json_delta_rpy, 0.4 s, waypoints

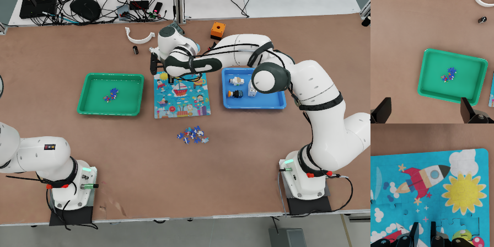R 500 69 30, -1 2 -100, 100 -2 -1, 20. L 530 491 506, 0 4 -100, 10 -99 -4, 90. Camera -233 9 1076, 41 0 -91, -4 -100 -1

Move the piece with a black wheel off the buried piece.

{"right": {"position": {"x": -132.0, "y": -53.9, "z": 29.1}, "rotation": {"roll": -1.2, "pitch": -0.1, "yaw": -5.2}, "grip": 0.38}}
